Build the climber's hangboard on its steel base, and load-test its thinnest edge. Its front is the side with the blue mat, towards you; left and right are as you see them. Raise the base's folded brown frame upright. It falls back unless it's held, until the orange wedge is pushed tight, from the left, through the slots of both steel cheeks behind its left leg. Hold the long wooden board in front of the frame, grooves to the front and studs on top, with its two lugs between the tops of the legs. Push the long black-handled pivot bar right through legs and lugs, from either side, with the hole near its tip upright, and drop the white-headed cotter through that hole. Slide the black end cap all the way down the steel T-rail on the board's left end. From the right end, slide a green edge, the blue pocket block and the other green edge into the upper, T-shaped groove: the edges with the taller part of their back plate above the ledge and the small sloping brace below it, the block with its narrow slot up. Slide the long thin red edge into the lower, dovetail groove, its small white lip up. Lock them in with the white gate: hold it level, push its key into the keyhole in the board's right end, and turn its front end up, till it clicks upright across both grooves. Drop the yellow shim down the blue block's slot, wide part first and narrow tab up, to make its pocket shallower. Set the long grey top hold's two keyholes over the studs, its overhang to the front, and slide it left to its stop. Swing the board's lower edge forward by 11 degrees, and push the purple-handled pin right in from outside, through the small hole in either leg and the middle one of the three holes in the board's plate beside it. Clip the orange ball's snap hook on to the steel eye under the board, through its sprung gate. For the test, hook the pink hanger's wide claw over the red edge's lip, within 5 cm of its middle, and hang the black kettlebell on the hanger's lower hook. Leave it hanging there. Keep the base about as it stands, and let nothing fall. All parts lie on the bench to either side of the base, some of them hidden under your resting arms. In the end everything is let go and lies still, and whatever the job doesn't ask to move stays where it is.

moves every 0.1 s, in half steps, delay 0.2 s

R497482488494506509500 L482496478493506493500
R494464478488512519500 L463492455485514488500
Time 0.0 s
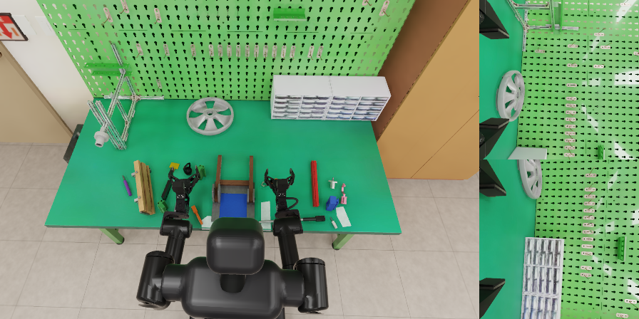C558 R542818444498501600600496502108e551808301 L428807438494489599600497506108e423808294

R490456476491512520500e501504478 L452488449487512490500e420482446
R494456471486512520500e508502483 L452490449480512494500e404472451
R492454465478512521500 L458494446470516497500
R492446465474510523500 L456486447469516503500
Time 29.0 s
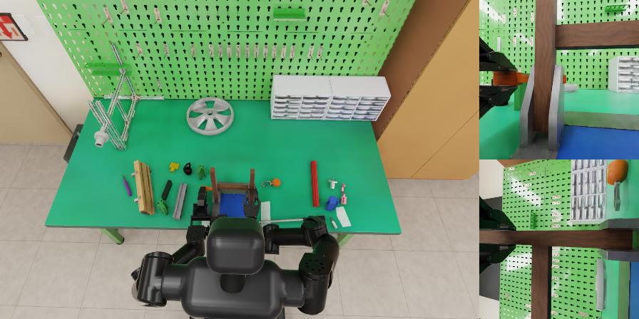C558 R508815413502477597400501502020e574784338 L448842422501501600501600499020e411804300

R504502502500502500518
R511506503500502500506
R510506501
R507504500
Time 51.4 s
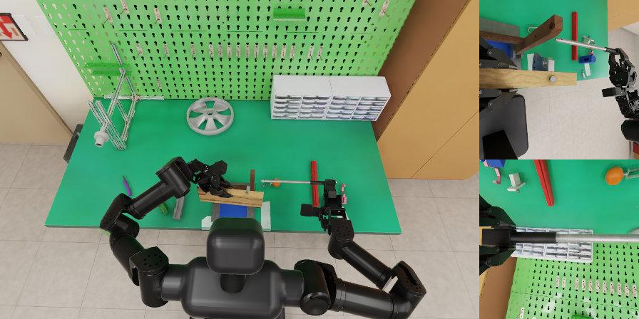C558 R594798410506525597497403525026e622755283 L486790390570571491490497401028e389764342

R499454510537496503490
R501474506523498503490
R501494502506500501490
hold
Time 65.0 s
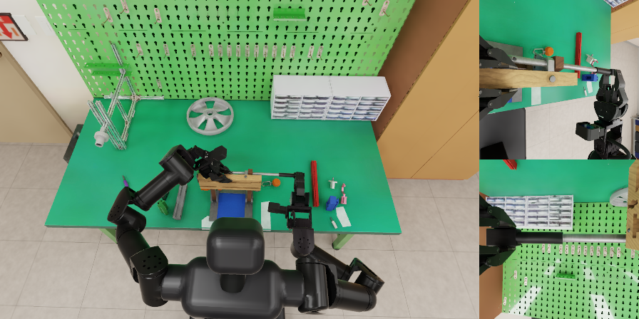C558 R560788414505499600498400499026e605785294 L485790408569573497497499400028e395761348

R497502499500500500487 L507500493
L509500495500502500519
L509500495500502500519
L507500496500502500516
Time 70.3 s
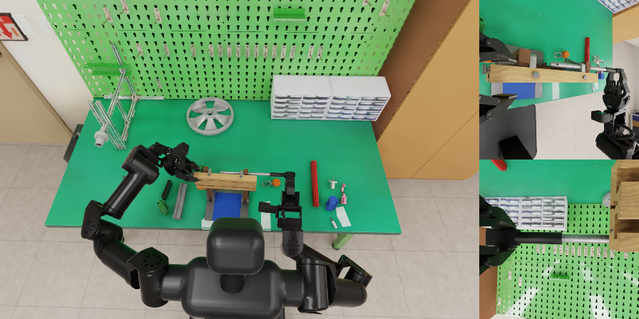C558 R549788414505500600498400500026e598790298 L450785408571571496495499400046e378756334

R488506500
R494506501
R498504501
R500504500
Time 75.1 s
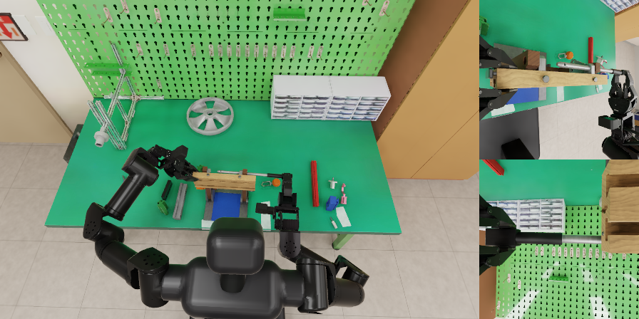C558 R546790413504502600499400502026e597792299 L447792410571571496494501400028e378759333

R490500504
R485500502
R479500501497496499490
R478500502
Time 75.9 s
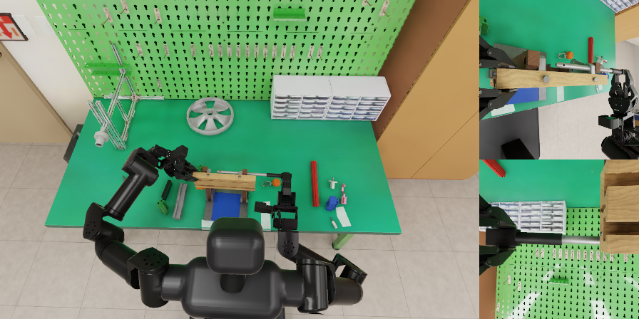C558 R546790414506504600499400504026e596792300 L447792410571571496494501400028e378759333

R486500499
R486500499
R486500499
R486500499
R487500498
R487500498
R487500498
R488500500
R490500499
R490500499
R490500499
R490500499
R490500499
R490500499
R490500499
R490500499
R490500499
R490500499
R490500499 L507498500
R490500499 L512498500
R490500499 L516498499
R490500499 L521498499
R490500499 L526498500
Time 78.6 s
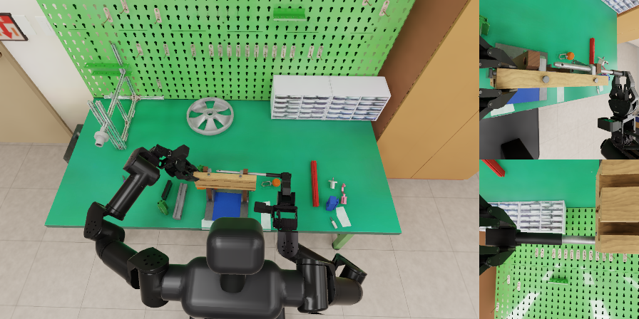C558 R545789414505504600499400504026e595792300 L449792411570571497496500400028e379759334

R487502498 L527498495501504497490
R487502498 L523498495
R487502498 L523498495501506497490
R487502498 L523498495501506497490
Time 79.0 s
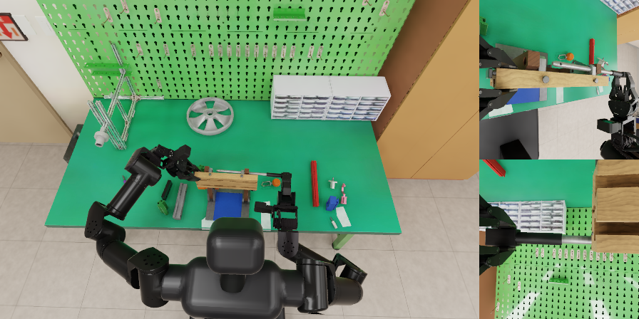C558 R546789414506504600499400504026e596792300 L450792411570572498496500400028e379759334

R487502498 L523498495500504496490
R487502498 L520498495
R487502498 L520498495
R487502498 L520498495
R487502498 L520498495
R487502498 L520498495
R487502498 L520498495
R487502498 L520498495
R487502498 L520498495
R487502498 L520498495
R487502498 L516498495
R487502498 L511498495
R487502498 L508498498
R487502498 L503500498
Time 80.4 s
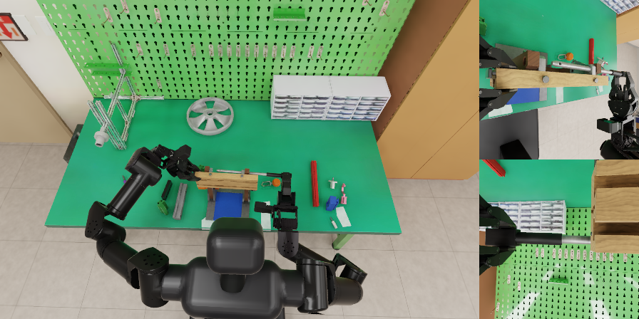C558 R546789414505504600499400504026e596792300 L450792411570571497496501400028e379759334

R491500501503496501490 L503500498
R497500502506496499490 L505500497
R500500504506496499490 L505500497
R508502505506498499490 L503498498
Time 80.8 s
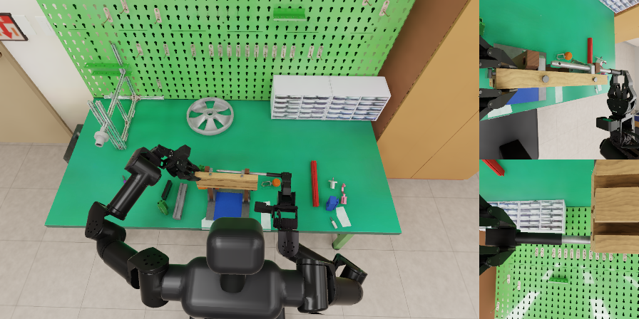C558 R545789414504502600499400502026e596792300 L450792411571571497495501400028e379759334

R508502502 L503498498
R507502500 L505498497
R507502500 L503498498
R507502500 L503498498
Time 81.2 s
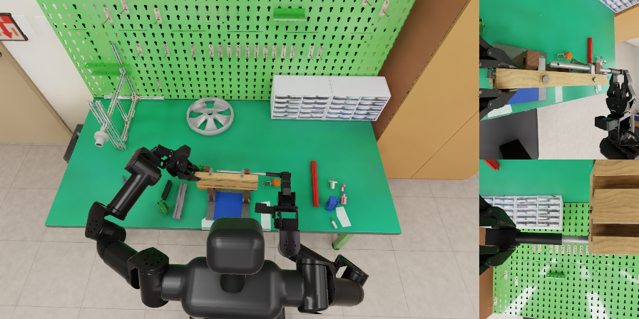C558 R545789415502499600498400499026e596792299 L450792411571571497495501400028e379759334

R508502502 L503498498
R508502502 L503498498
R507502500 L503498498
R507500500
R506500501
R506500501
R506500501
R506500501
R504500500
R503500501
R503500501
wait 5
R497500502
R491500501
R485500502
R479500501
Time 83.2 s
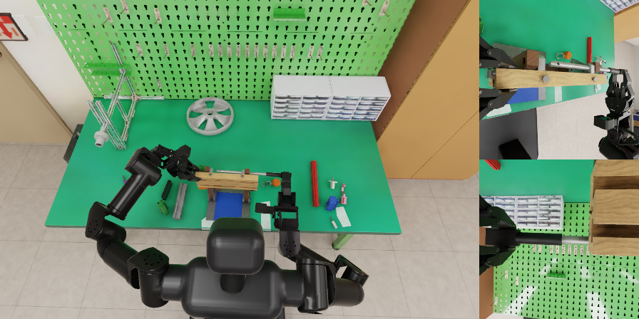C558 R545789415503499600498400499026e596792299 L451792410571570496495500400028e380760334

R481500500
R477500500
R472500501
R474500500
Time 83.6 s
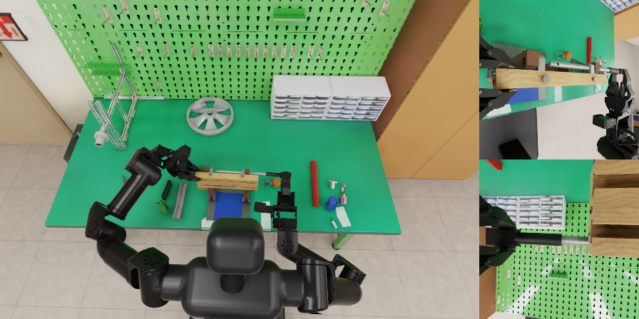C558 R545789415505498600497400499026e594793300 L451792410571570496494500400028e380760334

R478500499
R483500499
R483498499
R483498499
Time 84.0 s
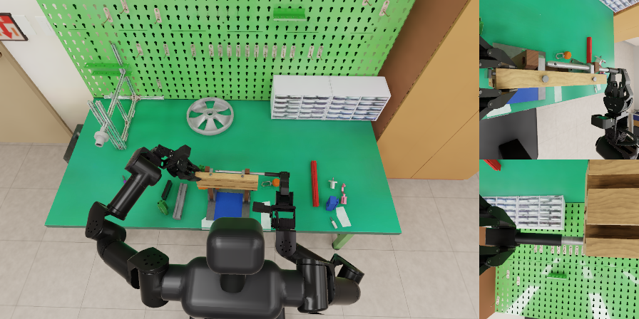C558 R543790415505499600497400499026e593794301 L451792410571570496494500400028e380760334

R483498499
R485498498
R485498498
R486498499
R486498499
R486498499
R486500499
R486498499
R487498498
R487498498
R487498498
R487498498
R487500498
R487500498
R488498500
R490498499
R490498499
R490500499
R490500499
R490498499
R490498499
R490498499
R490498499
R485498498
R479496496
R476496499
R477498500
R483498499
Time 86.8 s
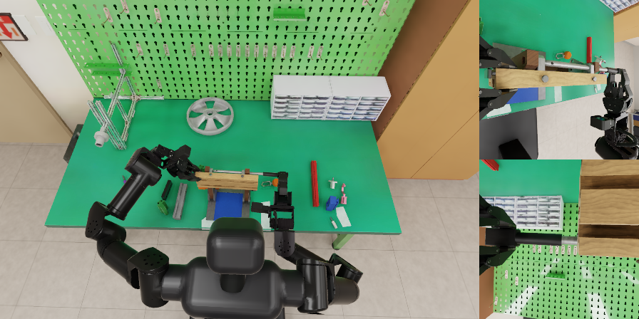C558 R541789415504499600497400499026e592795301 L451792410571570496494500400028e380760334

R483498499
R478498499
R481498500
R487500498
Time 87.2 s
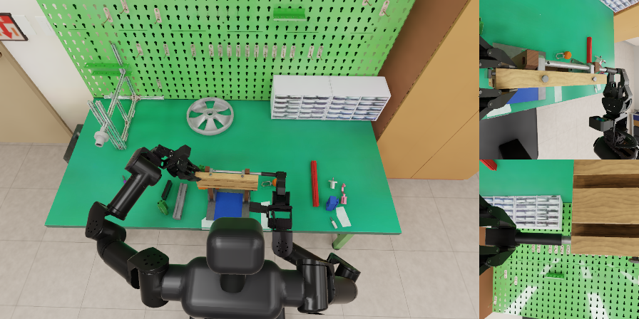C558 R539789415504499600497400499026e591795302 L451792410571570496494500400028e380760334

R490500499
R490500499
R490500499
R492500498
R492500498
R492500498
R492500498
R492500498
R492500498
R492500498
R492500498
R492500498
R492500498
R492500498 L500498500
R486500499
R478502499
R483502499
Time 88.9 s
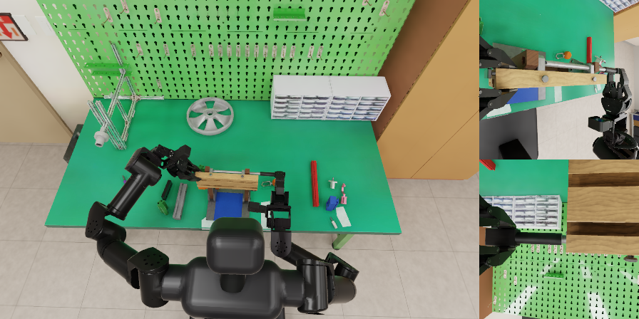C558 R538789415504499600498400499026e590796303 L451792410571570496494500400028e380760334

R483502499
R480502498
R481502500
R487500498
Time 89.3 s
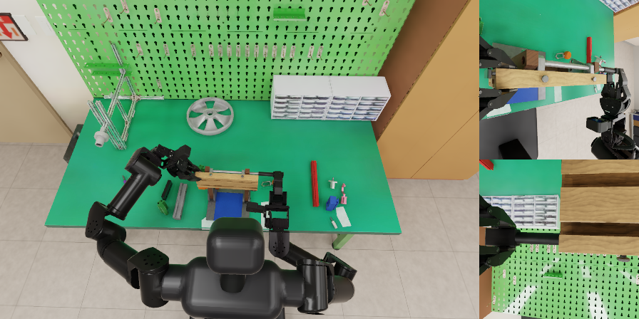C558 R536789415504498600498400498026e588797303 L451792410571570496494500400028e380760334

R490500499
R490500499
R490500499
R490500499
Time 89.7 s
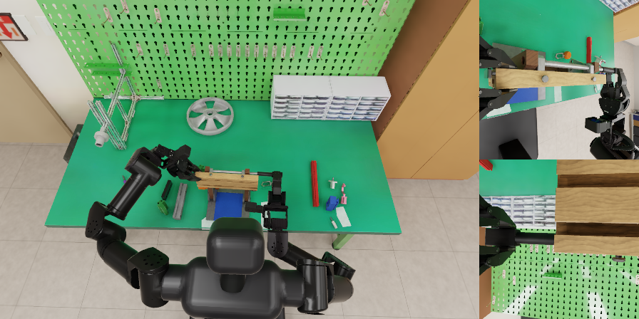C558 R535789415504499600498400499026e587797304 L451791410571570496494500400028e380760334

R492500498
R492500498
R490500499
R490500499
R492500498
R492500498
R490500499
R490500499
R486500499
R478500499
R478500499
R478500499
R478500499
R481500500
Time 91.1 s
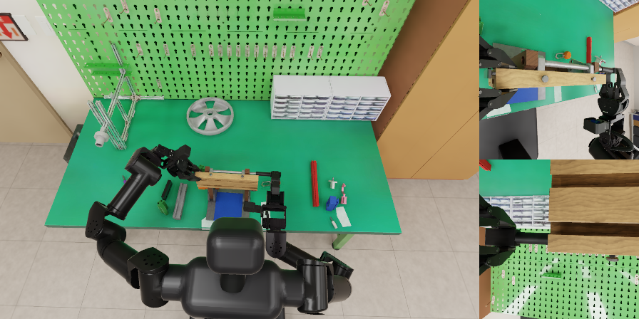C558 R534789415504499600498400499026e586798304 L451791410571570496494500400028e380759334

R486500499
R490500499
R497500499
R503500498
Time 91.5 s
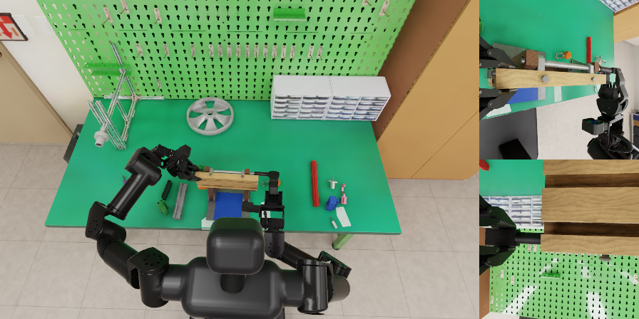C558 R532789415504499600498400499026e585798305 L451791410571570496494500400028e380759334

hold
hold
hold
hold
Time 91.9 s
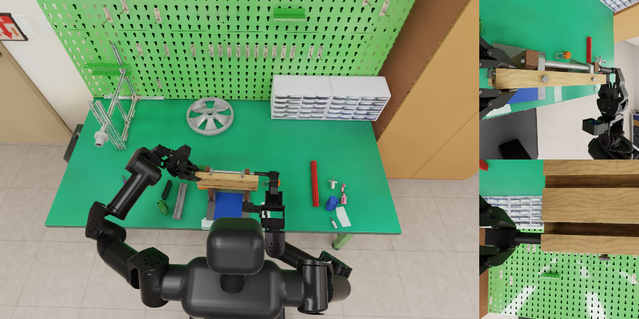C558 R532789415503499600498400499026e585798305 L451791410571570496494500400028e380759334

L500500500500500500520
L500500500500500500520
L499502503501500502516
L496502505501500502505
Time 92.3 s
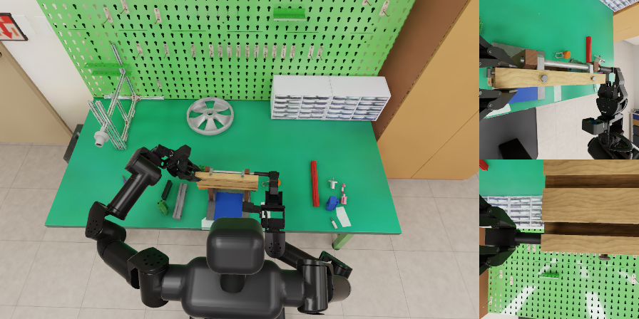C558 R532789415503499600498400499026e585798305 L451791410571570496494500400036e380760334

L497500502
L497500502
hold
L482484504
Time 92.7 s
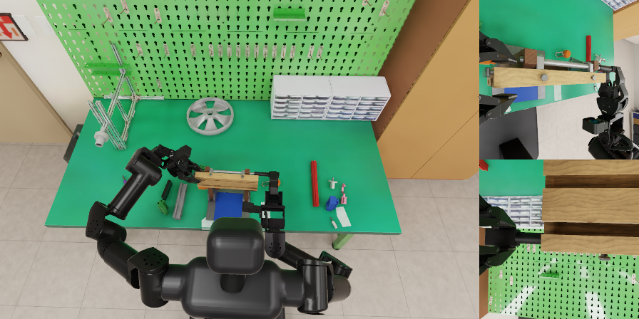C558 R532789415503499600498400499026e585798305 L451792410571570495493500400046e380759334

L467468504
L456458506
L458456505
L458496512500498488500
L460536520499498479500
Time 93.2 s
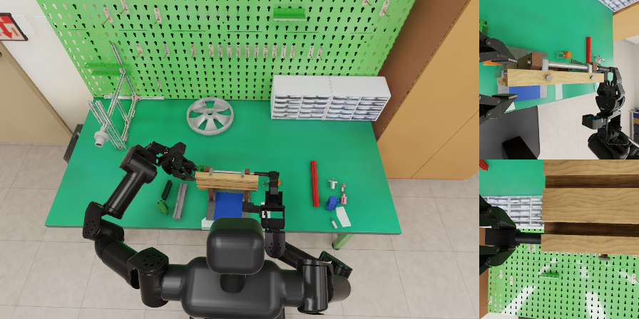C558 R532789415503499600498400499026e585798305 L445786410571570495493500400046e378758334

L459566521494496478500
L473570514496498482478
L480574510497498488478
L485576507496498490485
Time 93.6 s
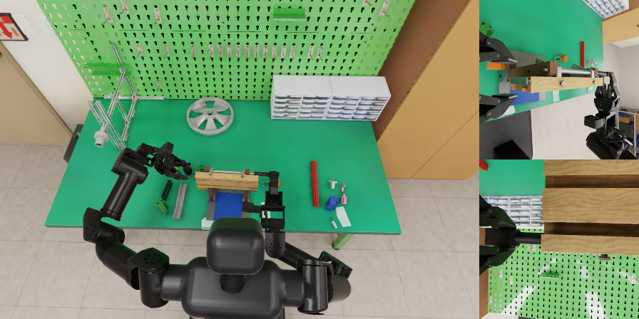C558 R532789415503499600498400499026e585798305 L437793414580560496494501400041e379762332

L490548504496500493500
L495550503498500492480
L497562507499500491480e521518511
L498580504496498490487e528522515
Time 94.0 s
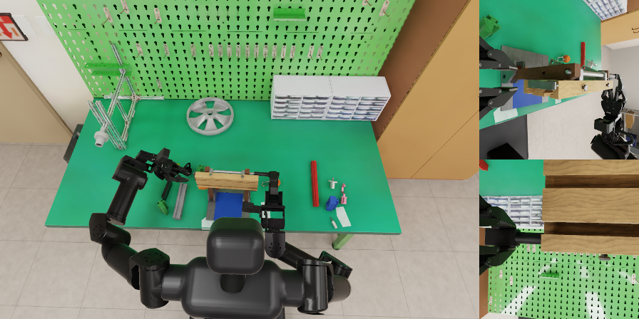C558 R532789415503499600498400499026e585798305 L435803416583556495494500400022e382767333

L498550501
L519540500499500498496
L539546502501500497500
L548558498
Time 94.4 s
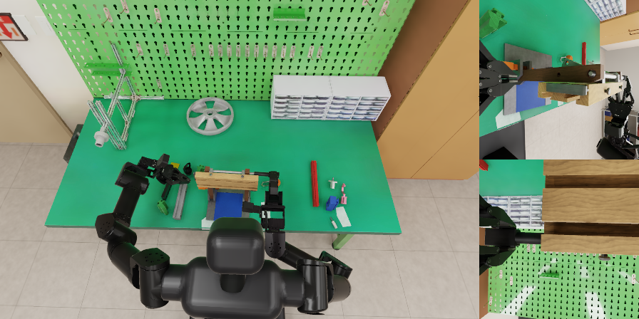C558 R532789415503499600498400499026e585798305 L435815417585552496495500400001e387770335

L532540495
L527526495
L529520498
L535520495
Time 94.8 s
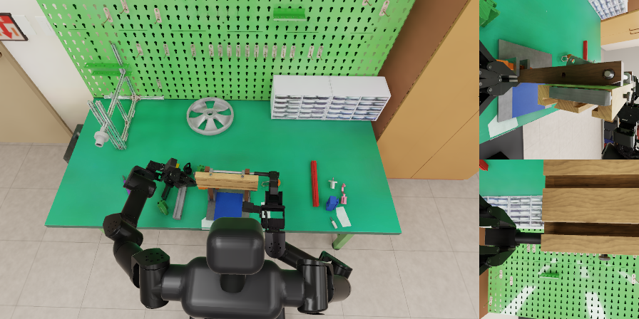C558 R532789415503499600498400499026e585798305 L442823417586551496496500400000e391774336

L527518495
L521514496
L520512497
L517510497
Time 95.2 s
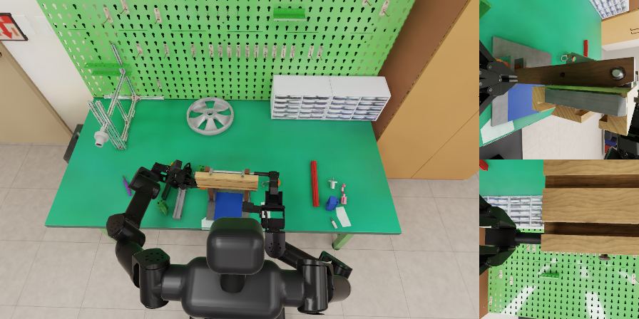C558 R532789415503499600498400499026e585798305 L447826416586551496495500400000e393775336

L516510495
L515510498
L517510497
L511508498
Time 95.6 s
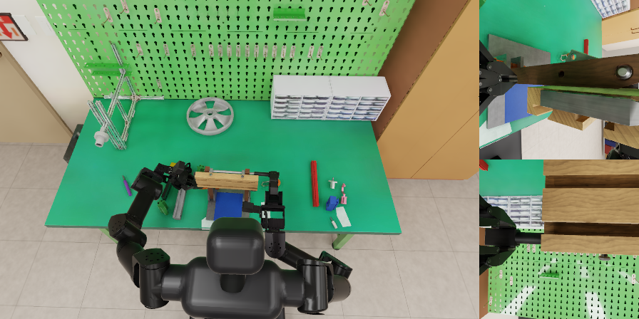C558 R532789415503499600498400499026e585798305 L450828416586551496495500400000e394776336

L503504498
hold
hold
hold
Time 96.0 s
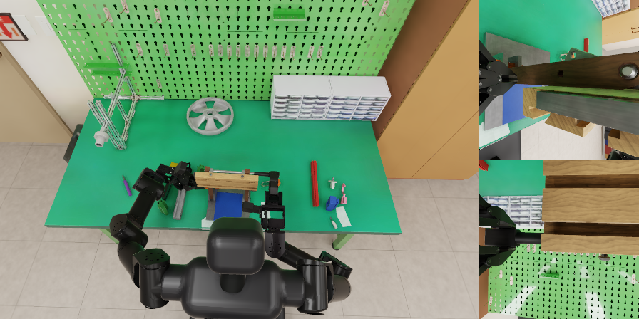C558 R532789415503499600498400499026e585798305 L452828416586551496495500400000e394777337

hold
R500500500 L508502498
R498500501 L512502497
R497500499 L517502497
R496500500 L518500498
R494500501 L518500498
R491500501 L518500498
